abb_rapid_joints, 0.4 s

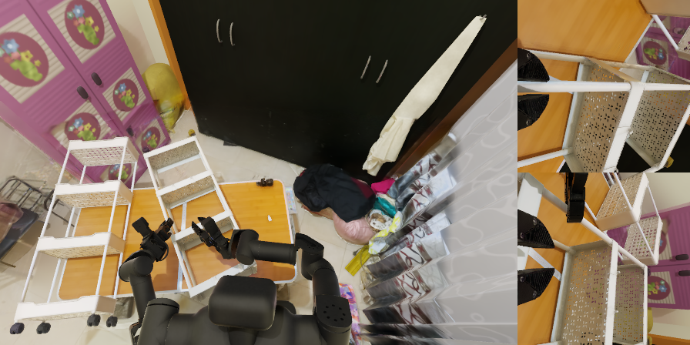R joints -53 -8 89 -89 -69 12 -39, 441 255 247, 61 65 -46, 69 -72 -10, 23. L joints 7 15 29 -112 60 59 23, 463 414 187, 74 5 -67, 42 -82 39, 14. Camera 26 -34 1446, 50 0 -87, 1 -100 0
T_ROB_R: MoveAbsJ [-52.8,-8.4,89.4,-89.3,-69.5,11.9,-38.8], vmax, fine, tool0;
T_ROB_R: g_MoveTo 23.0;
T_ROB_L: MoveAbsJ [6.8,14.7,28.9,-111.8,60.1,58.5,23.4], vmax, fine, tool0;
T_ROB_L: g_MoveTo 13.7;

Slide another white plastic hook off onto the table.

T_ROB_R: MoveAbsJ [-52.5,-5.7,89.9,-87.1,-68.6,11.6,-38.4], vmax, fine, tool0;
T_ROB_R: g_MoveTo 23.3;
T_ROB_L: g_MoveTo 0.0;
